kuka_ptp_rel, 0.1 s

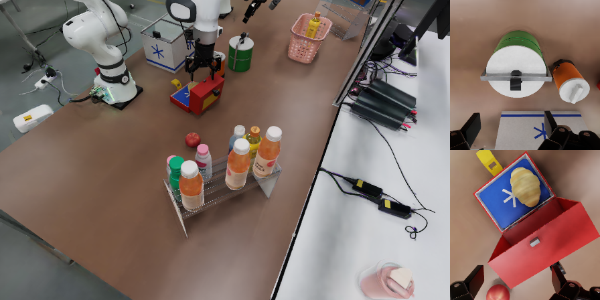R joints -10 -12 25 -145 3 129 -121, 407 -419 202, -5 -9 -99, 71 70 -10, 84. L joints -44 33 -3 -72 -14 90 -46, 410 22 279, -37 1 -93, 4 -100 -2, 80. Camera 867 -1152 877, -24 54 -81, 88 47 5

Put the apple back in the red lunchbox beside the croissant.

R: PTP_REL {A1 -0.92, A2 0.76, A3 -0.44, A4 0.14, A5 -0.97, A6 1.11, A7 2.42}
R: GRIP(84.3)
L: GRIP(79.9)
